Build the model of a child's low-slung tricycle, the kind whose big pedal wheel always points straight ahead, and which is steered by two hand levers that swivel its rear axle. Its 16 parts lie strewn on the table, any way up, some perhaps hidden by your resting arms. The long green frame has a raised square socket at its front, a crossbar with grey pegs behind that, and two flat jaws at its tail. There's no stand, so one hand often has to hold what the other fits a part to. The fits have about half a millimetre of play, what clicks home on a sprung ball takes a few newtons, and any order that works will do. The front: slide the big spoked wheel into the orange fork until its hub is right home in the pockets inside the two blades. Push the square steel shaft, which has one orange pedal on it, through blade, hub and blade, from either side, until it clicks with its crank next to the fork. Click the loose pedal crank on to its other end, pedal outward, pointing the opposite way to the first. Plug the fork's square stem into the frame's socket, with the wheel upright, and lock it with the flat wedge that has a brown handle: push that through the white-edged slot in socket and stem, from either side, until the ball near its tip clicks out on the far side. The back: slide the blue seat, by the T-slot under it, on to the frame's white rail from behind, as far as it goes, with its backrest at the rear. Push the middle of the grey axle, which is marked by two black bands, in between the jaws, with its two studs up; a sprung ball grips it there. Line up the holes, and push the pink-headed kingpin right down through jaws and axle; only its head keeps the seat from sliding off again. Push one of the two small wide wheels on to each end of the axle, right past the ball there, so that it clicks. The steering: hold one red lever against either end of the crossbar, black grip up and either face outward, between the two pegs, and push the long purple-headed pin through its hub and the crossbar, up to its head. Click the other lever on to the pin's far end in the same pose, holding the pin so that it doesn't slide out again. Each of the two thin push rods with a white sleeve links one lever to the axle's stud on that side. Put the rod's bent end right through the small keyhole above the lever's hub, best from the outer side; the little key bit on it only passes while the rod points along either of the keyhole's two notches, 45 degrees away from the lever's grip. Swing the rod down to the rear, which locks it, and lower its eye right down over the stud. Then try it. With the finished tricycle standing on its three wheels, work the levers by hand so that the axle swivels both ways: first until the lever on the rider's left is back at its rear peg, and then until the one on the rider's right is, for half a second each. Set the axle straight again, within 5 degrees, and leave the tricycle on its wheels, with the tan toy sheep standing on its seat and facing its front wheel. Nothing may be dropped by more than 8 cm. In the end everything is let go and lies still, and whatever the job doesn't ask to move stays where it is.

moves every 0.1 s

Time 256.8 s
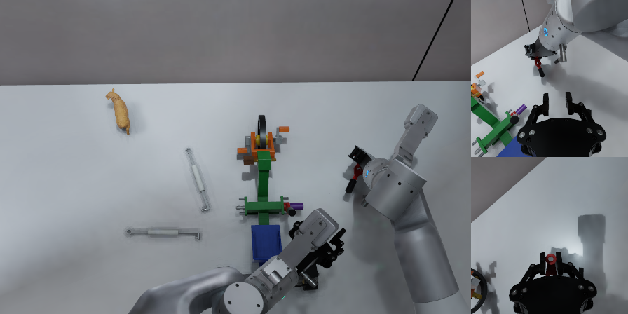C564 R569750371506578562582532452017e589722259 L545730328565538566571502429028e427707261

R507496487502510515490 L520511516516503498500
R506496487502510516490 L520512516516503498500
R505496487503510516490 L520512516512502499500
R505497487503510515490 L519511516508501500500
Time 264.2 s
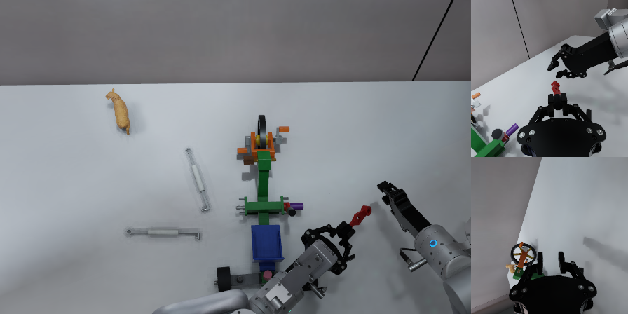C564 R572737347472554580543581460026e609727221 L550730326571514569569506428012e427710258

R495504499506491495500 L469488502493497501490
R495504499507491495500 L467483506494497501490
R496506499506492495500 L467483506493497502490
R495505499506491495500 L466483507492497503490e477483490
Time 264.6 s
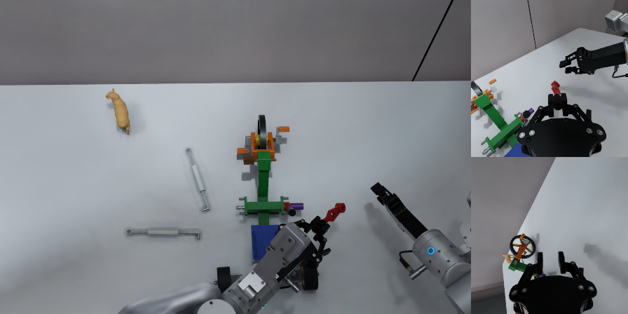C564 R569737347465547581553581475026e614725219 L537724327568524570572499431012e417704255

R496504499506491494500 L466482507493498504490e478483490
R496505498506491494500 L466482507493498505490
R495505499506491495500 L466482507493498507490
R496505499506492495500 L467480508493498507490
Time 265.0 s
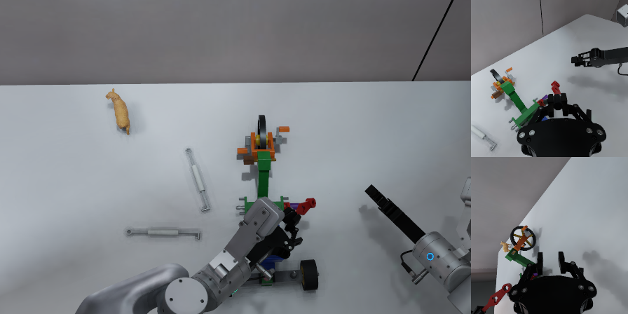C564 R567738347459543581561579489026e618722218 L526720329564536567573496432012e410697252

R496504499507491494500 L466480509494498508490
R495505498507490494500 L465480509494498510490
R496505499506491495500 L469481509494498509490
R495504499506491495500 L470479509495498510490
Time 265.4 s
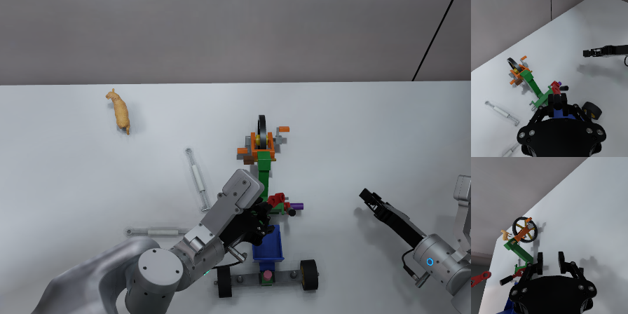C564 R564739346450537578568573509026e622719219 L512713330557554562575498434012e405687252

R495503500508490494500 L467480509494498512490
R496503500506492495500 L474482509496498509490
R496504500506491494500 L474482510496498510490
R494503500509488493500 L469483507493499514490
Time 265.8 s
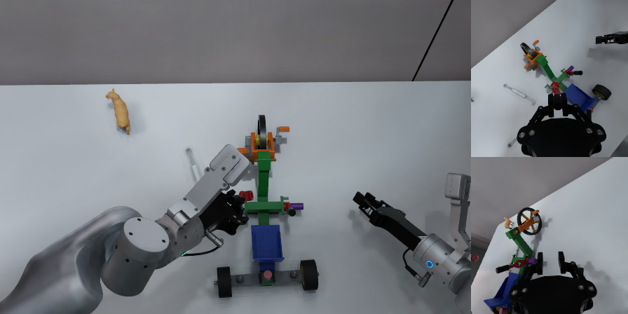C564 R562740346443534575571567524026e626716221 L502709332547567557576503435012e404682255

R498503501506493496500 L480483509497499509490
R498503501506492495500 L482482509497498509490
R494502500510488493500 L474485505493499514490e503464516
R495503501511487492500 L475487509495499515490e501452514
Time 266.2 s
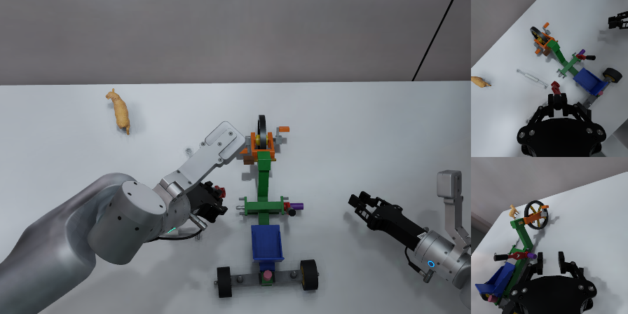C564 R559741345433529568570554546026e629713225 L491703333532581549575511435012e406672261

R494505500510487492500 L477493511497498515490
R495503501509489493500 L489511509499499510490
R495502501508490494500 L500524508501499506490
R497502501506492495500 L506531501498500503490e505497506
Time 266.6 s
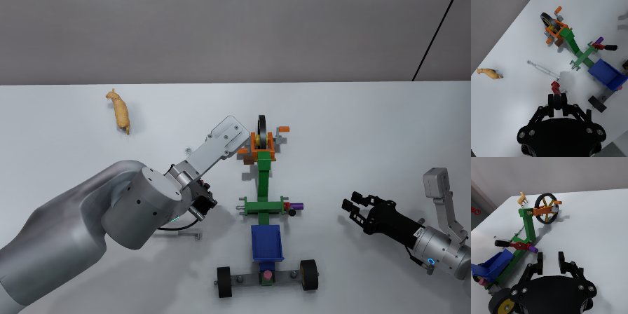C564 R556742345425528560566541563026e631711230 L488709337520585548574519436012e408663265

R498502502506492495500 L507533501498501502490e505495507
R497502501507491495500 L505532504500500503490
R497502501507491495500 L507535502499500503490
R497502501507491495500 L509537501499500503490
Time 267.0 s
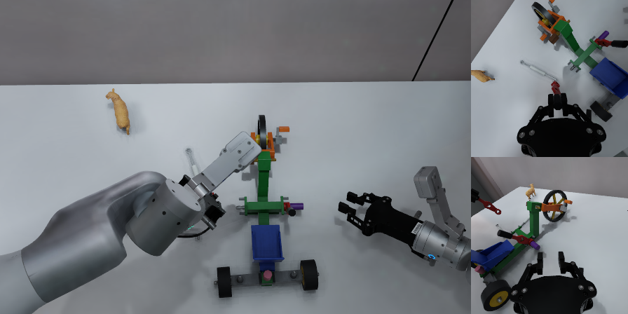C564 R554743344419527552559529575026e631710235 L490722338517586548573522435012e410664268

R496502501508491494500 L509538502e511504511
R497502502507492495500 L509535501499500502490e510501511
R495501501508490495500 L510525501499500503490
R493502501510488493500 L516518502
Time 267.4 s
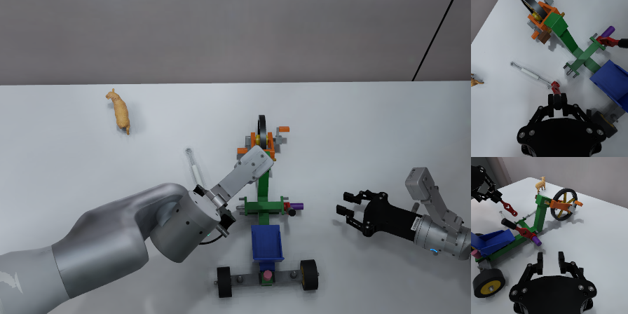C564 R553744344415529544549514586026e630708240 L495734339515586548573524435012e415665273

R490501501511487493500 L516512500
R490501501511486493500 L512506499
R491501501510486493500 L506501500e505491505
R491501502510487493500 Le502489503
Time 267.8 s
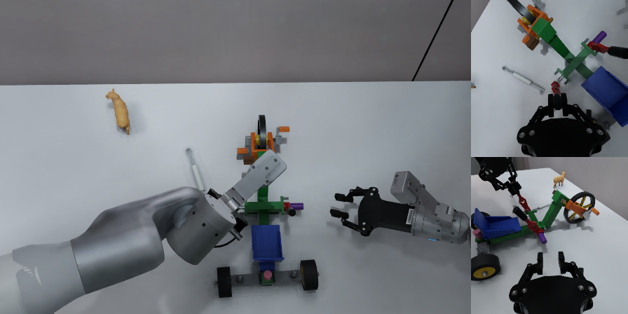C564 R549745344411534531531495595026e628707248 L499736339515587547572523435013e418665276

R490501502511487493500 L498499502
R490501501511486493500
R490501501510486493500
R490501502510487493500
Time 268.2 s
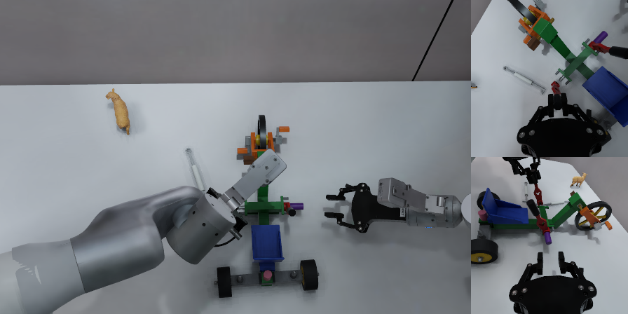C564 R546746343410540518509477597026e625706255 L499736339515587547572523435013e418664276

R489501502508490496500 Le501492501
R489502502504494498500 Le501491501
R490503501502496498500
R490502501502497499500
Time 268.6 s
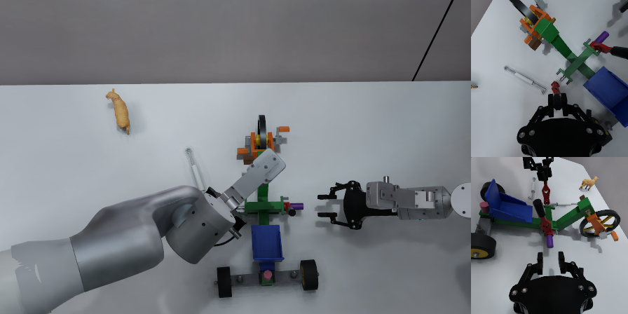C564 R543747344411543513500471596026e622705259 L499736339514587548573524435013e418662276

R491502501
R491502501e499497505
R491502502e499496505
R495502501
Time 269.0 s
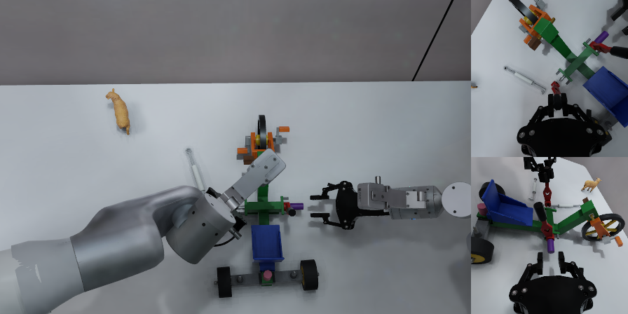C564 R540749344411543512499470595026e621704261 L499736339514587548572523435013e419662276

R498501501 Le501493501
R498499501 Le501494501
R498499501
R498499501
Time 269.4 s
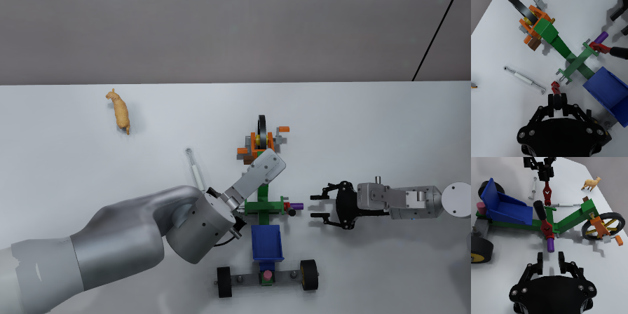C564 R540749344411543513499470595026e621704261 L499736339515587548573523435013e419661277

R498499500
hold
hold
hold
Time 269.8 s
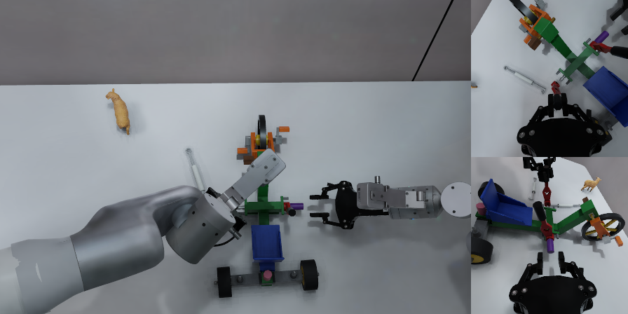C564 R540749344411543513499470595026e621705261 L499736339514587548573523435013e419661277

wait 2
R494502501506499499500
R489505502511499499500
R491504499507499500500
R493505498
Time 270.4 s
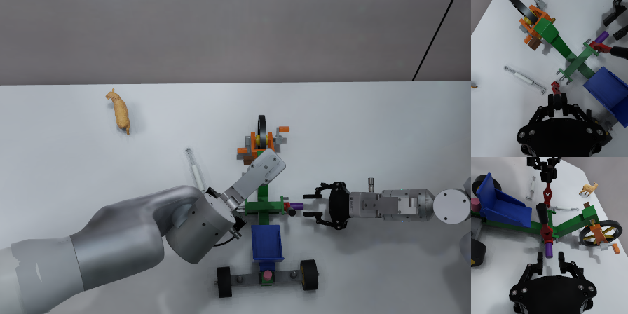C564 R536750345411542516498461592026e620705261 L499736339514587548573523435013e419661277

R493504501
R492505500
R496504501
R497504501
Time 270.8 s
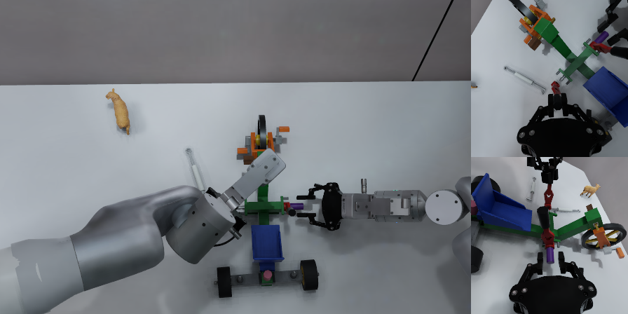C564 R534751345410542516498461592026e619706261 L499736339514587548573523435013e419661277

R496504502
R495503501
R497502501
R499503501
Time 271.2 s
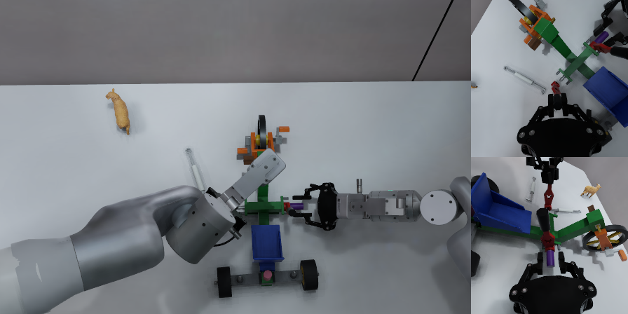C564 R532752346410542516498461592026e618707262 L499736339514587548573523435013e419661277

R500502501500501499480
R500501501500500499480
R501501500500500499488
R501501500500500500494
